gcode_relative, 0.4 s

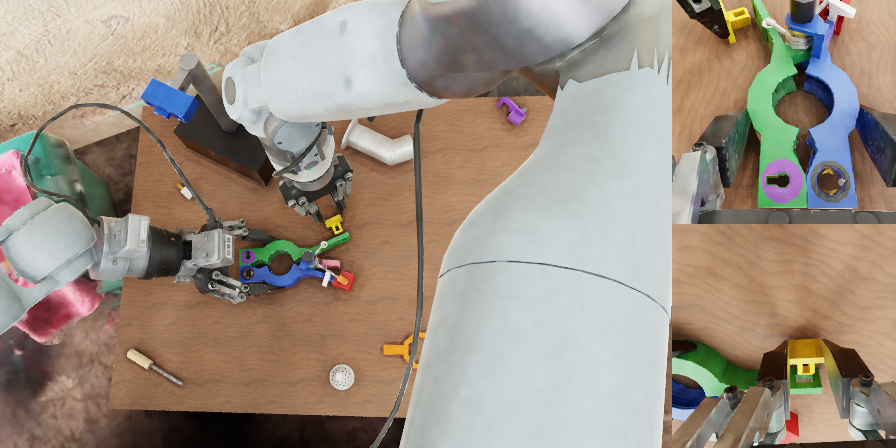R 385 -93 120, -17 -8 -98, 44 -90 0, 23. L 318 -19 113, 5 -76 -64, -100 -7 0, 63. Camera 147 -199 967, 26 11 -96, 3 -99 -11

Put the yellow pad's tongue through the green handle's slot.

T1 G91 G1 X-3.0 Y-1.6 Z0.2 A0.0 B0.5 C0.1 S10.0
T2 G91 G1 X0.0 Y0.0 Z0.0 A0.0 B0.0 C0.0 S49.1
